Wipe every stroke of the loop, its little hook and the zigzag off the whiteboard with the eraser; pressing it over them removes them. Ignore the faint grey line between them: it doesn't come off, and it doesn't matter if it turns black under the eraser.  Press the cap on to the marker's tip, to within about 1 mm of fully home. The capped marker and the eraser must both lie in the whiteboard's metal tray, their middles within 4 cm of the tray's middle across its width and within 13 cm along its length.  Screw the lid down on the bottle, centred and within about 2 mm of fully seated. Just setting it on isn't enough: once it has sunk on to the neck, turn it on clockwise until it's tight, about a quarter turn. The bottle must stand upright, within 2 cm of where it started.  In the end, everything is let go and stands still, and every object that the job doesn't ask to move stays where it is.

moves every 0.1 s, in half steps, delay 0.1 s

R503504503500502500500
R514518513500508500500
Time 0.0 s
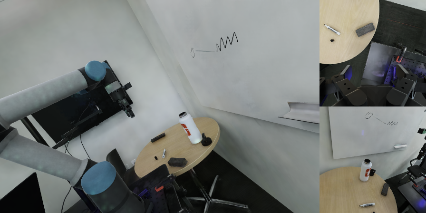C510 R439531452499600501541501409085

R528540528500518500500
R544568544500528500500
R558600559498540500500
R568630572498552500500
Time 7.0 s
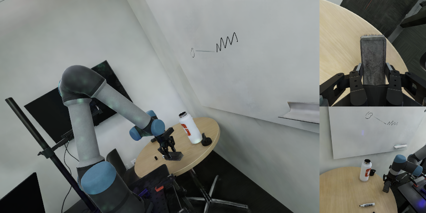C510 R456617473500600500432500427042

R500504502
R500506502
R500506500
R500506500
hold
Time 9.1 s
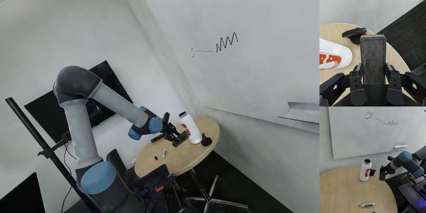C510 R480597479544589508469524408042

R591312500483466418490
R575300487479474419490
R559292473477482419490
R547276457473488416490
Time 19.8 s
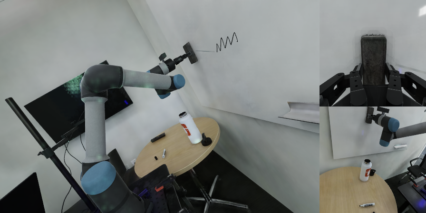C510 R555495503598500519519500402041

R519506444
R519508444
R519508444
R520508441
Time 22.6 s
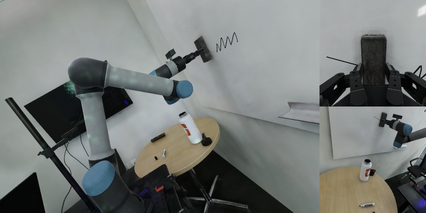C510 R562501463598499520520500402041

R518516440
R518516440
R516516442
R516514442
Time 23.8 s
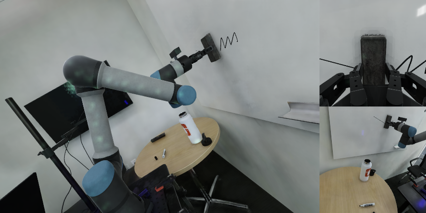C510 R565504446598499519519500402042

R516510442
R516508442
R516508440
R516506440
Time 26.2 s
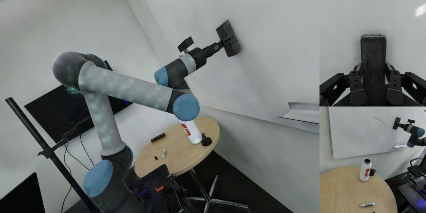C510 R572504411598500519519500402042

R456464456
R429444462
R410430469
R426444477
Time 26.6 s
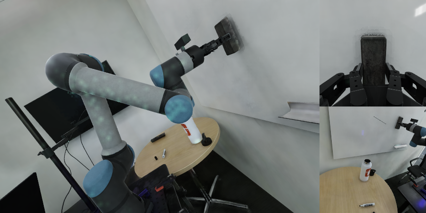C510 R567500406598500519519500402042

R450462484
R473480490
R490492494
R500500500
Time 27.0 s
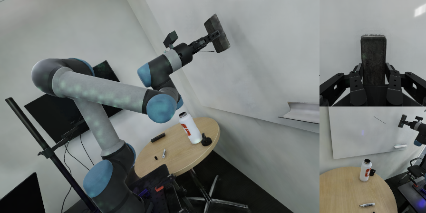C510 R560494404598500518518500402042

R500500500
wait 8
R494508493498498500490
R476526477495496505490
R447554456491492513490
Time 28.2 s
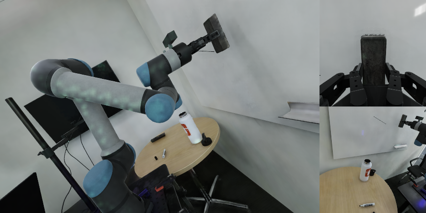C510 R559495404598500519519500402042

R410582438487488522490
R378608432486484526490
R350622437490480527490
R335624451496478524490
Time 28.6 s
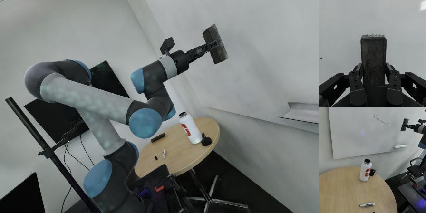C510 R550503397597509523523496403042

R336614471501478520490
R354596487503482514490
R388570499506486509490
R426544502505490505490
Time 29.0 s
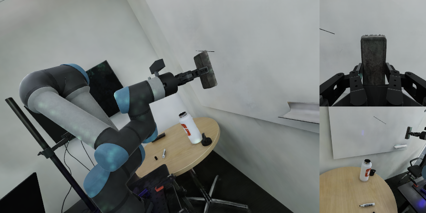C510 R531517392593518531532498405042

R457524503502494501490
R478512502
R488506501
R494502500
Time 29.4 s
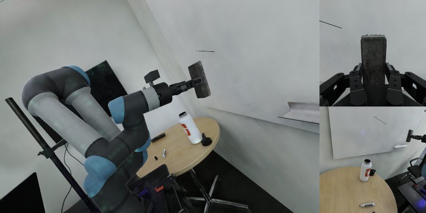C510 R525522393592519534535500406042

hold
hold
hold
hold
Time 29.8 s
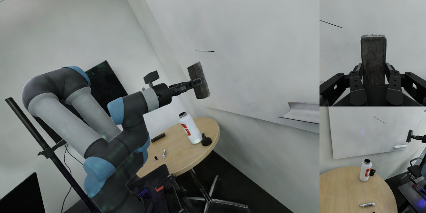C510 R524522393592519535535500406042

hold
R507500494503502503490
R523504478511506510490
R546510453523512519490
R575518423536520530490
R603528395550530541490
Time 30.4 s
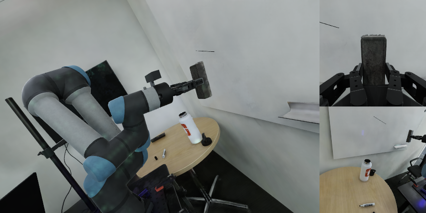C510 R526522390592521533533505406041

R628542369561538553490
R645558350570548563490
R657574336576556572490
R661592329579564577490
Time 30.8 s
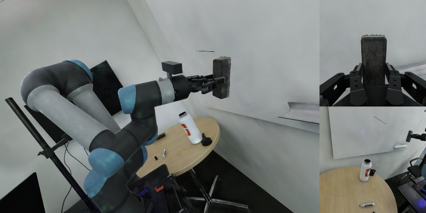C510 R540527375591533526515533407041

R659608330580570581490
R650620334579574583490
R638630343573578583490
R623632357566578582490
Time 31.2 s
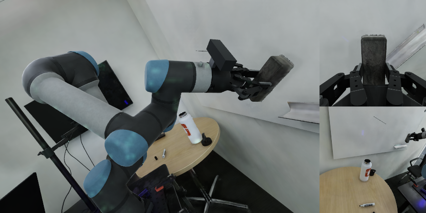C510 R559539354582555516474560424041

R606632372557578578490
R589626389547574573490
R571614406540568566490
R555600424531560556490
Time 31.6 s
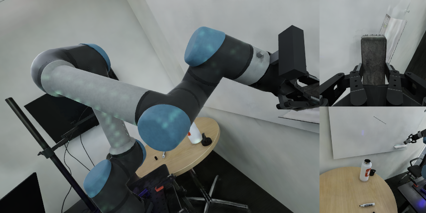C510 R572555338564577509434561456041

R541580442522548546490
R529558460515536533490
R518538475507522521490
R513522486503514512490
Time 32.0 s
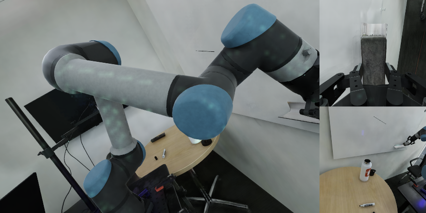C510 R578565330548587506415548478042

R509512494501506506490
R506506499
R504504501
R504502501
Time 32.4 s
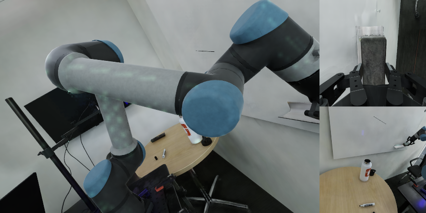C510 R578567328545589505413546482042

R504502501
hold
hold
hold
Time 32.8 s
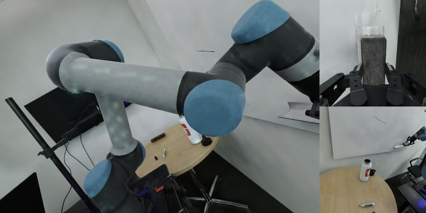C510 R579568328545589505413545482042

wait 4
R501500498
R503502497
R503502497
R505504495
R505504495
R505504495
R505504495
R505504495
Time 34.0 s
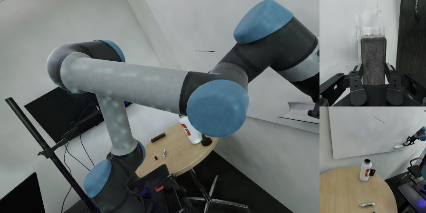C510 R580568328545589505413545482042

R506504492
R506504492
R506502492
R506502492
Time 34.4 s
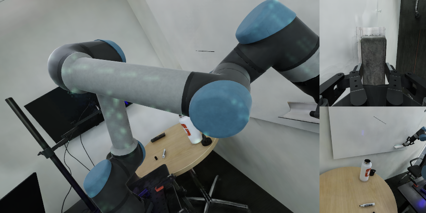C510 R580569328545589505413545482042

R506502492
R504504493
R504504493
R504504493
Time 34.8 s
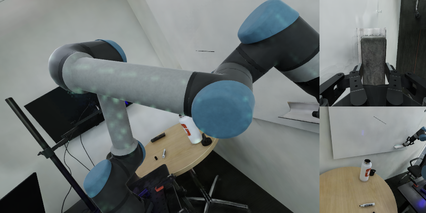C510 R581569327545589505413545482042

R506504492
R506504492
R506504492
R504504493
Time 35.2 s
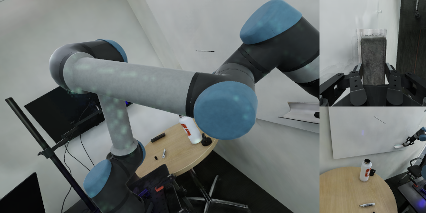C510 R581570327545589505413545482042

R504504493
R504504493
R504504493
R502504493
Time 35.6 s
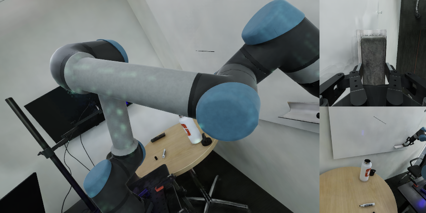C510 R582570326545589505413545482042

R502506493
R502506493
R503506495
R503506495
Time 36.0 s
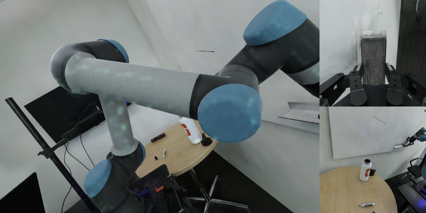C510 R582571326545589505413545482042

R503506495
R501506496
R501506496
R501508496
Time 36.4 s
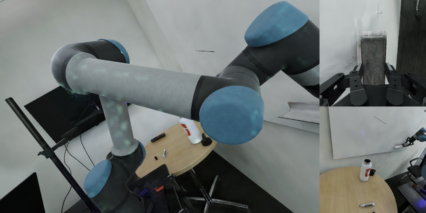C510 R582572326545589505413545482042

R501508496
R499510496
R500500500
hold
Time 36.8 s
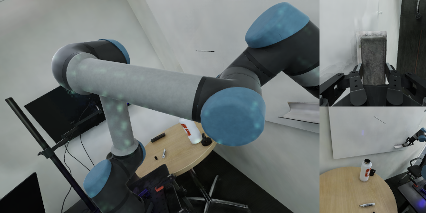C510 R583572326545589505413546482042

hold
hold
R500500500500500500514
R500500500500500500514
R500500500500500500514
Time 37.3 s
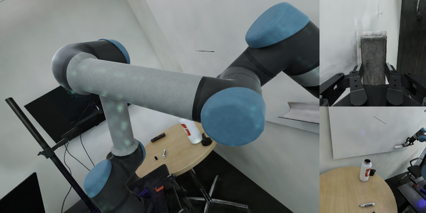C510 R583572326545589505413546482042

R500500500500500500514
R500500500500500500512
hold
hold
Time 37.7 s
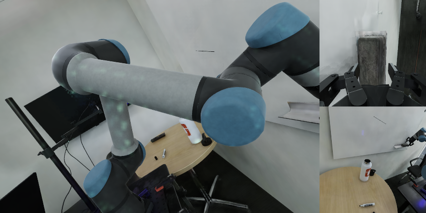C510 R582572326545589505413545482056

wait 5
R479462499
R456422497
R427392504
R404376512
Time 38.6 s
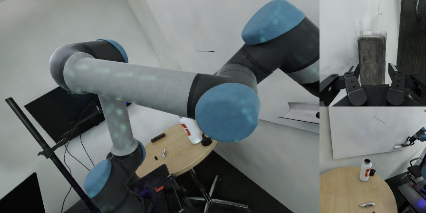C510 R581568326545589505413546482056

R388372520
R377374529
R403406525
R430438518
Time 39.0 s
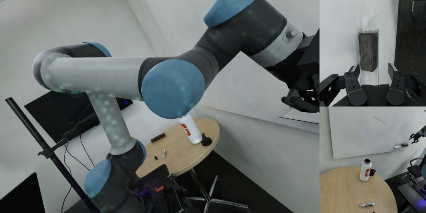C510 R569553328545589505413546482056

R459466510
R477486506
R488494503
R492498502
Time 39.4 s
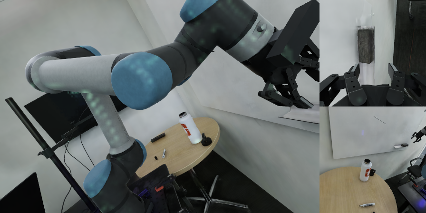C510 R562547329546589505413546482056

R496500501
hold
hold
hold
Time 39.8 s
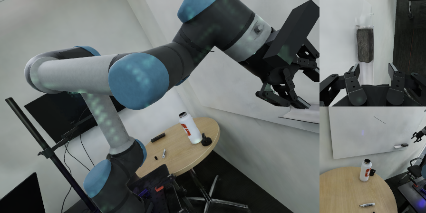C510 R562547329545589505413546482056

hold
R502504510500498500500
R507512535499490504500
R513526577498478509500
R517544632498464515500
R517562688495450520500
R510576741492434527500
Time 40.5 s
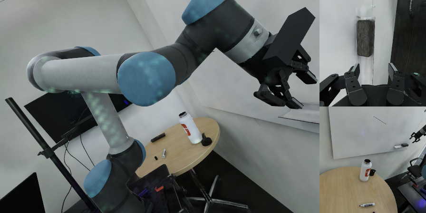C510 R562550338542590508413543475056

R506562701493446522500
R490572736492434525500
R469580770491422529500
R470566722491436523500
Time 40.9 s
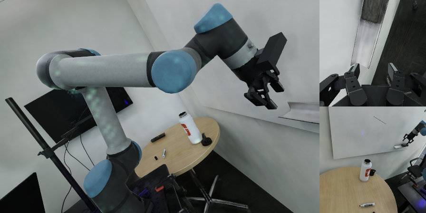C510 R563558364530594515418533453056

R445576762488422528500
R454556693491442521500
R424568736488426526500
R387580772485410531500
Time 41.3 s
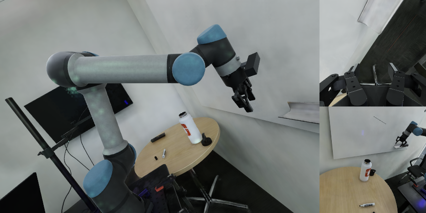C510 R558567393514597518433523429056

R402566725487424524500
R364574753485408529500
R392554686489432521500
R353562711486416526500
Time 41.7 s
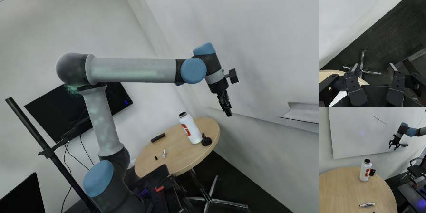C510 R545575422498599514459512410056

R312568727483402529500
R342556684486418524500
R305560692482406527500
R355544636486432520500
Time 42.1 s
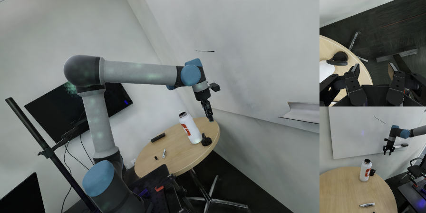C510 R526583447483598505492503400056

R320548643483420523500
R291550644480408526500
R327540614485424520500
R305540609481416523500
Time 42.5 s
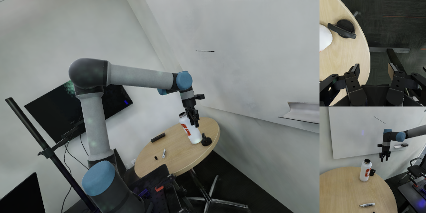C510 R504589465474596491525498403056

R296538597481416523500
R285538589480412526500
R290536576479414524500
R311530558481422521500
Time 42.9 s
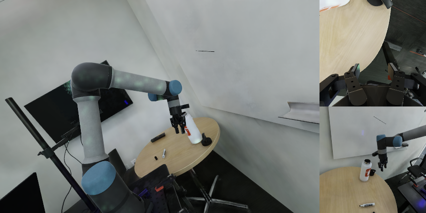C510 R480593477471592474558495418056

R343524542482434517500
R385516527486452512500
R426510517492468508500
R459506510495482505500
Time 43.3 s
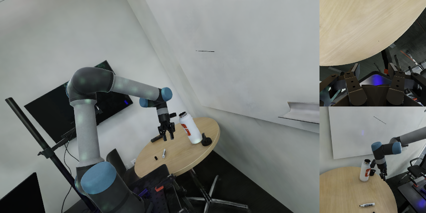C510 R460596483473587459579495438056

R479504507499490502500
R491502506
R497502505
R499502504
